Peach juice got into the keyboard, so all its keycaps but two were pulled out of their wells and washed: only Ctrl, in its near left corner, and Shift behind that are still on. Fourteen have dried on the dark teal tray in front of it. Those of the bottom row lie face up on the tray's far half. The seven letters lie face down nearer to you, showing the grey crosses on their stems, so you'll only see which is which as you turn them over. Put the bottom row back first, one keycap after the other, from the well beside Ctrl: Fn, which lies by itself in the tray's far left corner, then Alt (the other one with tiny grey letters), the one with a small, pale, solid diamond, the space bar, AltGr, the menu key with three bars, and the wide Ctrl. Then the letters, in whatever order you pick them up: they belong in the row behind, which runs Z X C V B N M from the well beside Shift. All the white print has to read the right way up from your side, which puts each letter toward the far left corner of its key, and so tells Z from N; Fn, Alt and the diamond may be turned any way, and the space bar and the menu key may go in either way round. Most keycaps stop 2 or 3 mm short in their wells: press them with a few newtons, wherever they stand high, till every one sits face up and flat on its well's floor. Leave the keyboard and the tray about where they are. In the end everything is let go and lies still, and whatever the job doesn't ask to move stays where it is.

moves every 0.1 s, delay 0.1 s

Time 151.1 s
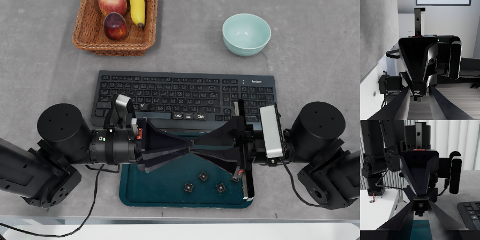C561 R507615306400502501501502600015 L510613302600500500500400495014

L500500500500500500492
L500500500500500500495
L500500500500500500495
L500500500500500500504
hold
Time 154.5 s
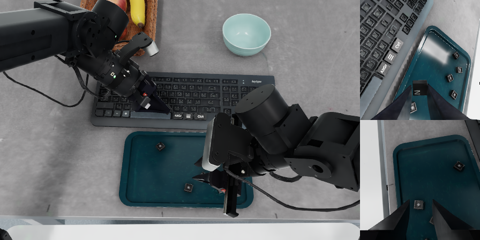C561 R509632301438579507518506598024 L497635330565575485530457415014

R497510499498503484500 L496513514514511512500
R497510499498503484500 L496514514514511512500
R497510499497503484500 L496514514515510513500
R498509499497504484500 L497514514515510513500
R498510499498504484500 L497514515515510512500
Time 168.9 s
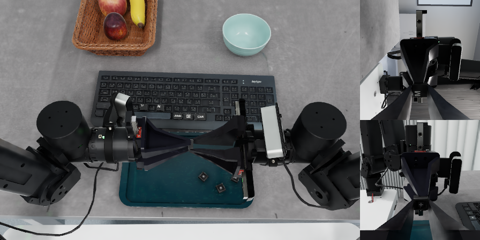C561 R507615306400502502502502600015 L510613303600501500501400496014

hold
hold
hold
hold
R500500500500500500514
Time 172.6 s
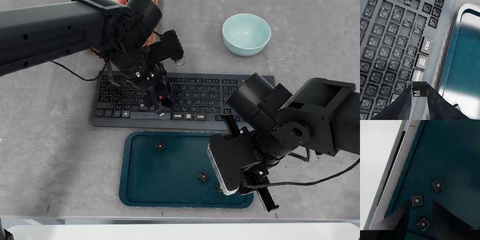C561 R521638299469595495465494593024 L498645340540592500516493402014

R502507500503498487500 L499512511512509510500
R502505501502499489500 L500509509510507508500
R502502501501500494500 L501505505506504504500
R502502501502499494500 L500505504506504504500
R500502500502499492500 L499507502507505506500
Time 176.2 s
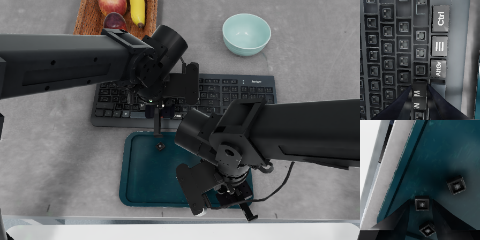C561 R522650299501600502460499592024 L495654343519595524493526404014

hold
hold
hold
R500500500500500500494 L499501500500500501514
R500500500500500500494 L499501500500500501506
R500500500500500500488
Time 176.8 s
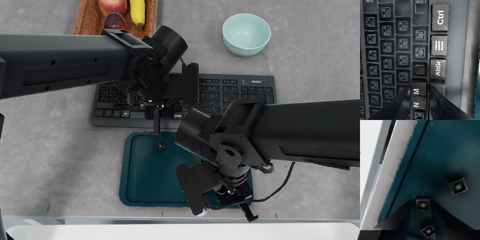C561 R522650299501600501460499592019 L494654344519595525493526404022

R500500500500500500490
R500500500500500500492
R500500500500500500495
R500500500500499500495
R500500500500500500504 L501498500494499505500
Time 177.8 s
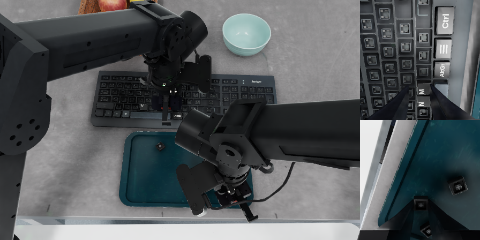C561 R522650299501600501460499592015 L494653343500600506490506401020

L497499499
hold
hold
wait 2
L501501501500499500494
L501501500500499500494
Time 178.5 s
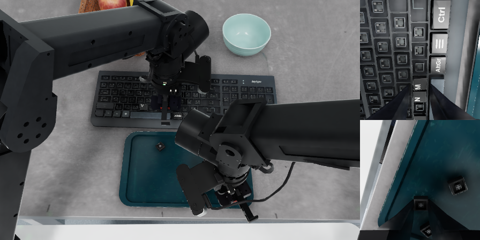C561 R522650299501600501460499592015 L494652343499600505491505401018

L501504500500500500490
L500506500500500500492
L500507500
L500507500
L500506500
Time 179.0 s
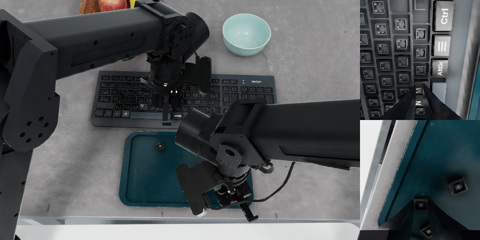C561 R522650299501600501460499592015 L494654343499600506491506401005

L500505499
L500503499
L500503499
L500503499
L500503499
L500503499
L500502499
R500498501500500502500 L500499499498499499523
R499495501500500504500 L500496498497498498523
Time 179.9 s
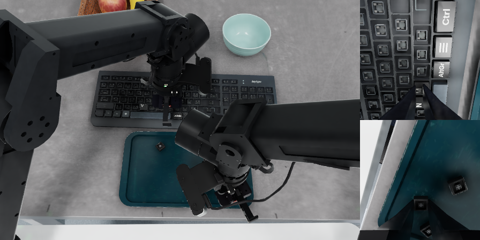C561 R522650299500600501461499592015 L494654343500600506491506401020

R499492500499501507500 L500491494492494493513
R498490500498501510500 L500485493488490489500
R498488501497502513500 L500480488486488487500
R497487501497502515500 L501477488487487487500
R496486501497502516500 L502477486487488487500
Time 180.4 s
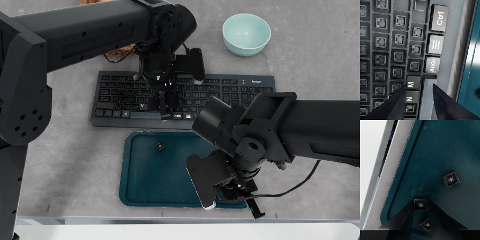C561 R522645299484599498465496594015 L494650339514599491506490401027

R495485502497502516500 L501479485486488487500
R494484502497502516500 L500479484486488486500
R494484502497502516500 L501480483486487486500
R494484502497502516500 L502480483487487487500
R494483502497502516500 L502480483487488487500
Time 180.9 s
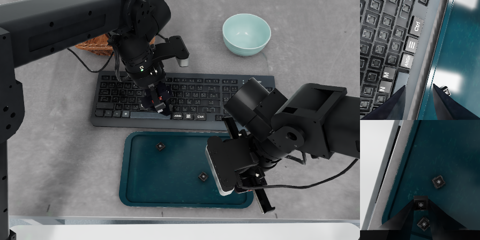C561 R521638300460591494472494596015 L495642331536590476521467408027

R493483503497502517500 L502480484487488486500
R493483503498502517500 L502480485487488486500
R493484503498502517500 L503480485488488486500
R492483503498502517500 L503480485488488486500
R492483503497502517500 L503481485488487486500
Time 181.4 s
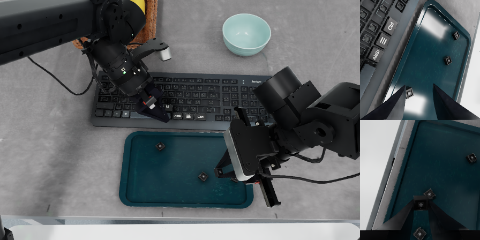C561 R519631302437578493479492598015 L496635323558575467529444423027

R491482503497502517500 L503481485488487486500
R491483503497503516500 L504481485488488485500
R491483504498503516500 L504480486488488485500
R491483505497503517500 L504481486488488486500
R491482505497503517500 L504480486488487486500
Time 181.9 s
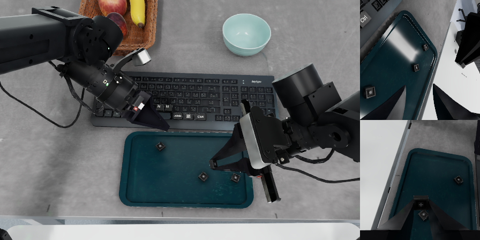C561 R516625303420559493486494599015 L498628314578554468530423443027

R490482504497503517500 L505481486488487486500
R490482504498503517500 L505481487489487486500
R489483505498503517500 L505481487489488486500
R488483506498504517500 L506480488489488485500
R488484506498504516500 L507481489490489486500
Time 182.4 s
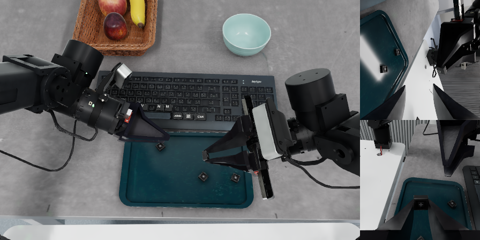C561 R513619305407536495493496600015 L500622306592532477523408467027

R490487505498503514500 L508481492492490488500
R491489504499502511500 L507482495494492490500
R493490503499502510500 L507484497495492491500
R494492502499502510500 L507487499496492492500
R494493502499502510500 L507487500496492492500
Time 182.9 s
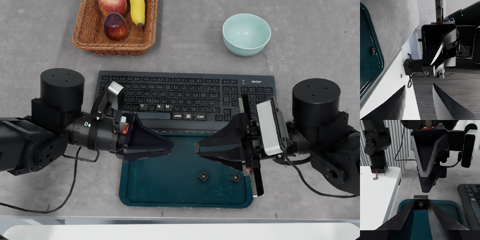C561 R509617306402518498498501600015 L503617302598515487513402485027

R494492503500502509500 L506488501497493492500
R494492503500503512500 L506489501495491490500
R494494502499504514500 L507490502493488488500
R496492503500504511500 L505488503496491490500
R498489504502503507500 L502486505501495493500
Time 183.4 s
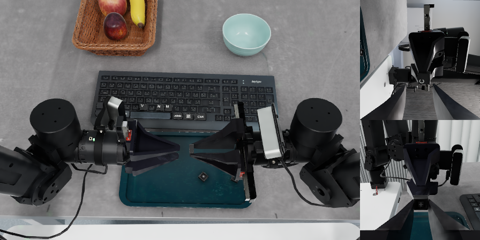C561 R507616306400503500500503600015 L506615302600502498502400498027

R499494503502502503500 L500490504503498497500
R500498502 L500494502503499499500
R500499502 L500495502
R500499502 L500495502503499499500
L500496502502499499500
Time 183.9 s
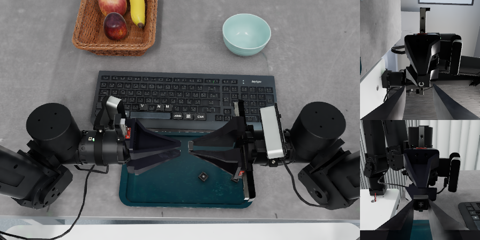C561 R507615306400501501501502600015 L506614302600501499501400497027

L500497501
L500498501
hold
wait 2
L503499500
L506498500
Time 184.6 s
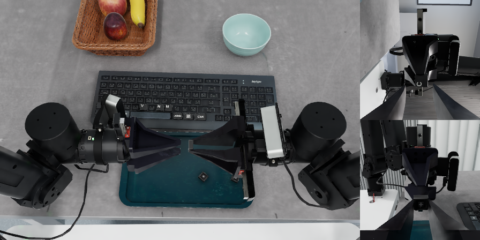C561 R507615306400501501501502600015 L506613302600500499500400495027

L508499500
L508500500
L507501500
L507502499
L504503499
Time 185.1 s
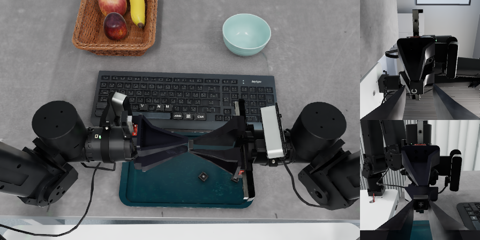C561 R507615306400501501501502600015 L510612302600500499500400495027

L502502499
L501502500
L501502500
L500502499
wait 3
L500501500500500500494
L500501500500500500494
L500500500500500500488
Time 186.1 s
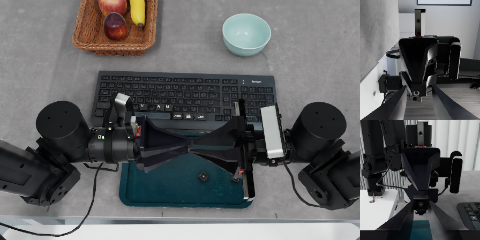C561 R507615306400501501501502600015 L510613303600501499501400496022

L500499500501500500488
L500499500501500500490
L500499500500500499492
L500500500500500499495
L500499500500500500495
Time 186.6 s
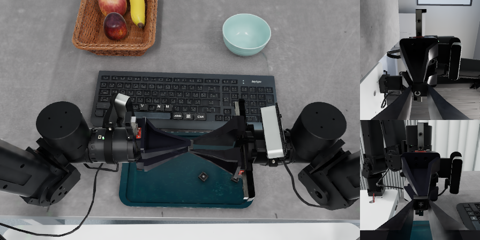C561 R507614306400501501501502600015 L510613303600500500500400496014

L500499500500500500504
hold
hold
hold
R500501500499500499514
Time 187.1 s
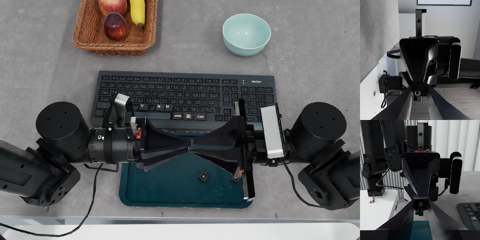C561 R507614306400501501501502600015 L510613302600501500501400496014

R500501500499500499509
hold
R500498500
R500498500
hold
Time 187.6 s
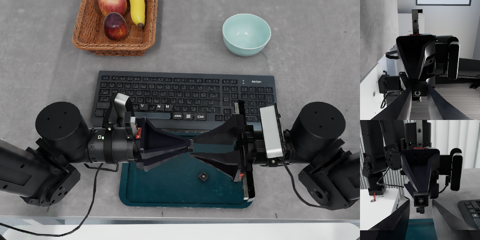C561 R507615306400502501501503600024 L510613302600500500500400495014

R502499500 L497501501
R503499500 L494502502
R506501500499501497500 L489504505504503504500
R508503500498502494500 L486505507508506507500
R509508499495503490500 L486509510513509510500
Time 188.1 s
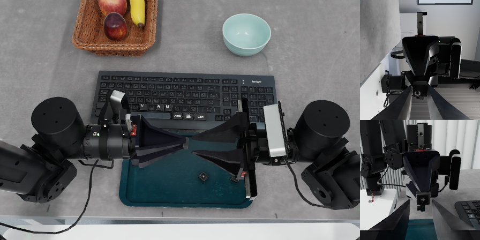C561 R510614306400506504504503600024 L506613305600506496505401488014

R509511498493504487500 L486513511514510512500
R508513500493505484500 L486515512515511513500
R508515501493506483500 L486515511515512513500
R507517500492506483500 L486516510516512513500
R506516499492506483500 L486516509516512513500
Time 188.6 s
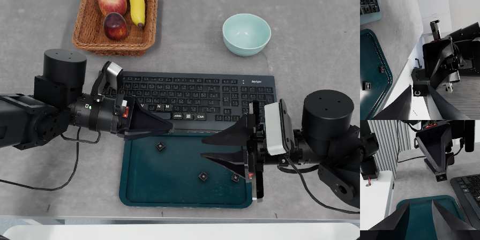C561 R513618306404528510513510599024 L501618313596526486520408465014

R505514499493506483500 L486516510516512513500
R504514499494506483500 L487515511516512513500
R504514500494506484500 L487514512516511513500
R503513500494507484500 L488513512516511513500
R502512500494507484500 L488513513516511513500
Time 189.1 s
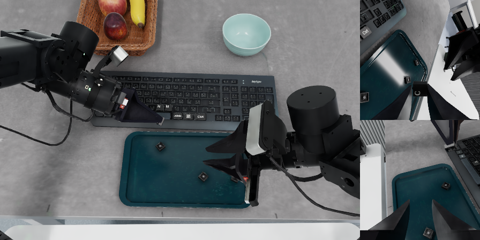C561 R515625305416553514525514596024 L495626320584550480529426440014

R502511501494507484500 L488513514516511513500
R503512501493507484500 L489513515515511513500
R502512501493507485500 L489513515515511513500
R502512500493507485500 L489514514515511513500
R501511501494507485500 L490514514515511513500
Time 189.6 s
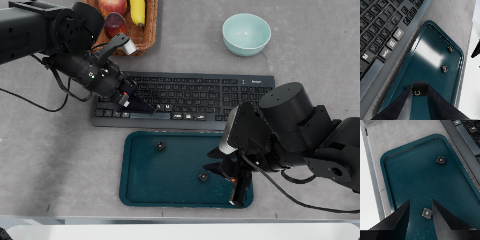C561 R515631305435574515537514592024 L489633328568571483531451418014

R501510501494507484500 L491514514515511512500
R501511501494507484500 L491514515514511512500
R501511500493508485500 L491514515515511513500
R501511500493508485500 L491514515515511513500
R501511500494507485500 L491514515515511513500
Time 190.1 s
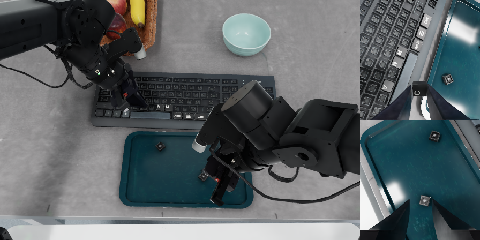C561 R515636305457590513549511587024 L484640336550586493523479405014

R501511500494507484500 L491515516515511512500
R501510500494507485500 L492515514514510512500
R502508500495507488500 L494513511512509510500
R502506500496505490500 L495512507509507508500
R501503500498503494500 L496508503505504505500
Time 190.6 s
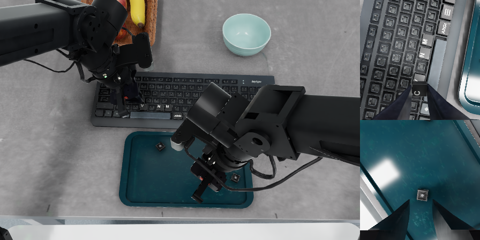C561 R515641305479597508557506582024 L480646344534594507510504401014

R501502500498503494500 L497508501504504505500
R500502500497504493500 L497509500505505506500
R501503500497504491500 L497509501507506506500
R501503500497504492500 L497507502507505506500
R502504500496505489500 L498506501510507508500
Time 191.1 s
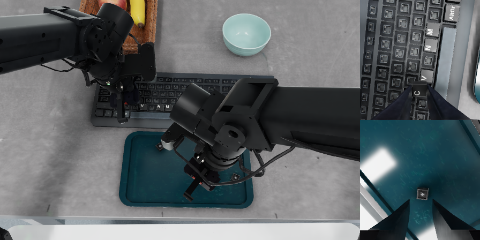C561 R515642305489599505561503579024 L478650345526595515502515401014

R502504500495507486500 L498506500513509510500
R502502499496505490500 L499504499508506507500
R504500499498503495500 L499501501503502503500
R503499499
hold
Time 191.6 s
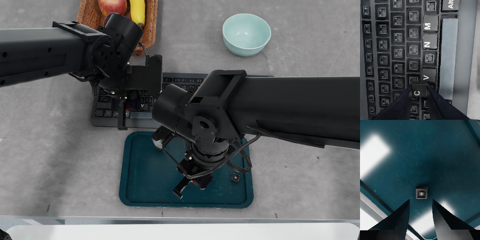C561 R515643305501600501565499576024 L477652346519595524493526404014

hold
hold
hold
hold
hold
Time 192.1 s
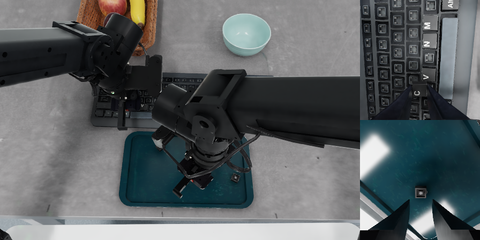C561 R515643305501600501565499576024 L477652346519595524493526404014

hold
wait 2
R500506500 L499503498
R500511500 L498506496
R500510500 L498506497
R500509500 L499503498
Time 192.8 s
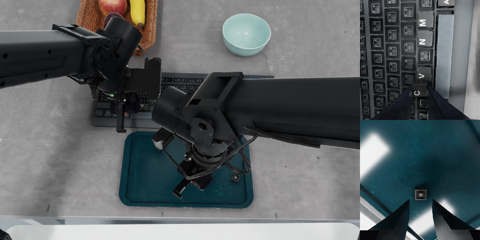C561 R515645305502600501565498576024 L476653345518596523493525403014

R501509500 L499501499
R501510499 L499502499
R501508499 L500502499
R501507500 L500501498
R501506500 L500501497
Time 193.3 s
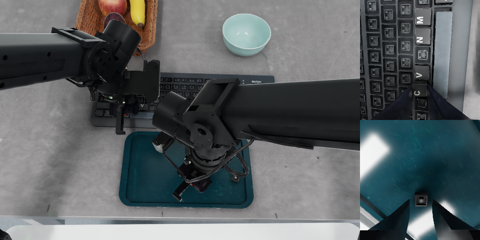C561 R515648305501600501565498576024 L476654344518595523493525403014

R501506499 L498501497
R501506499 L497501499
R501505499 L498501499
R501503499
R501502499 L499501499
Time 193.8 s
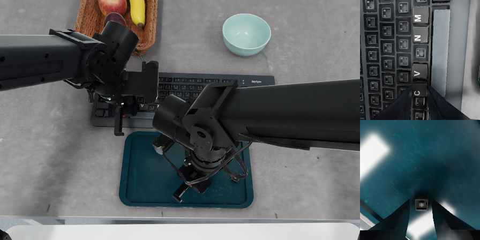C561 R515650305501600501565498576024 L476654344519595523493525403014

R502502499
R502502499
hold
hold
hold
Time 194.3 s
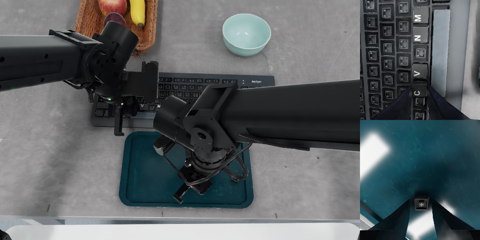C561 R515650305502600501565498576024 L476654344519595524493525404014

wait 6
R500500500500501500494 L499500499500500501514
R500500500500501500494 L499500499500500501506
R500500500500501500489
R500500501500500500490
R500500500500500500492
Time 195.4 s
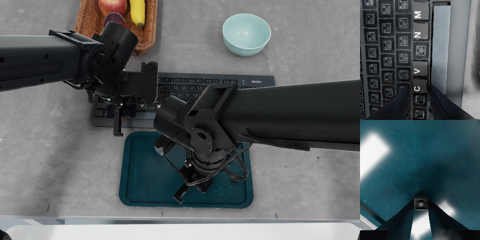C561 R515650305502600501566498575014 L475654344518595524493526404020

R500500500500500500492
R500500500500500500495
R500500500500500500495
R500500500500500500504 L501498500495500505500
L502497501489499511500
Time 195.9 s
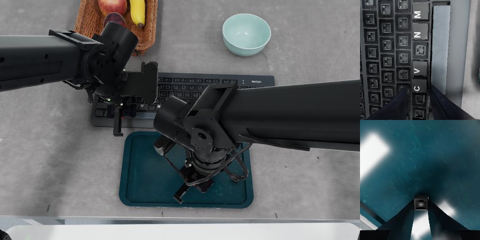C561 R515650305502600501566498575014 L475653344515597519491521403020

L501497501487499515500
L497497500487498516500
L496498499492498511500
L496500499496499505500
L497501501
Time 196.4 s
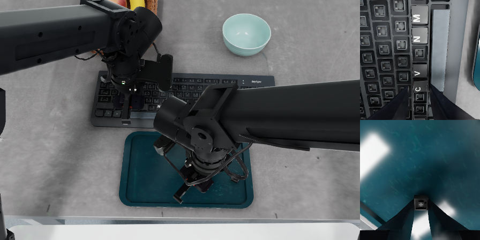C561 R515650305502600501566498575014 L475652343500600505490505401020

L499501503
L500500503
L500500503
L500500503
L499500503
L500500502
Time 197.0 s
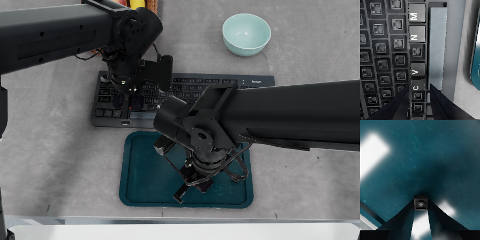C561 R515650305502600501566498575014 L475652343499600505490504401020

hold
hold
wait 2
L500501500501500500494
L501502500501500500494
L501505500500500500490
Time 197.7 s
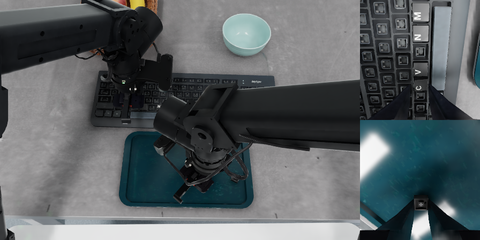C561 R515650305502600501566498575014 L475652344499600506491506401015

L500506500500500500492
L500507499
L500507499
L500506498
L499504498
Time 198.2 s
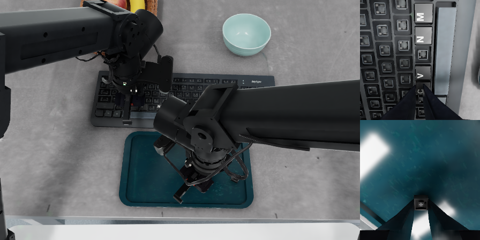C561 R515650305502600501566498575014 L475654344500600507491507401005

L499503498
L499503498
L499503498
L500503497
L500503498
L499503498
L499497496
L499492495
L499496495
L500501498
hold
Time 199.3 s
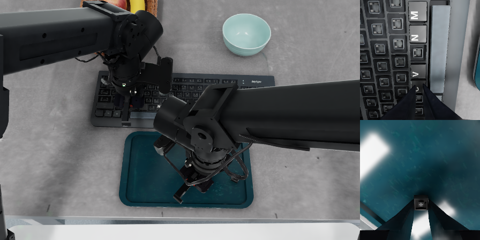C561 R515650305502600501566498575015 L474654343499600506490505401005

L501502501
L500503500
L500502500
L500502500
L501502500
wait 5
R500498500501499502500 L500498499498498499523
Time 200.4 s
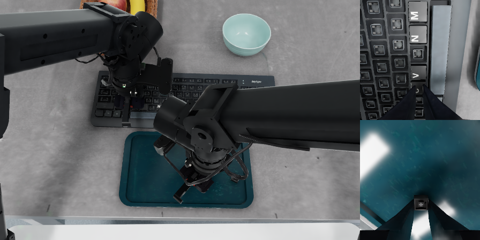C561 R515650305502600501566498575015 L475654343499600506490506401005

R500495500501499503500 L501495499497497497523
R499492500503497507500 L502490495492493493513
R499490501504495511500 L503484491488489489500
R498488501505494514500 L504481488486487487500
R496486501505494515500 L506480485486487487500
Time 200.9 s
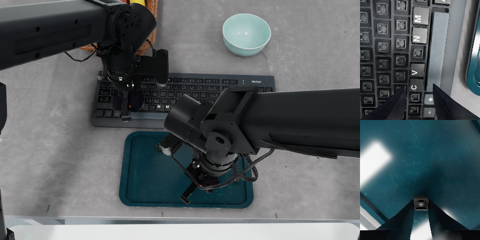C561 R517647305490599506563501578015 L476650341510599495502495400027

R495485501505493516500 L508479484486487487500
R496484501506493516500 L508479484486487487500
R496484501506493516500 L508480483486487486500
R495484501506493517500 L508480483487487486500
R495483501506493517500 L509480482487488486500
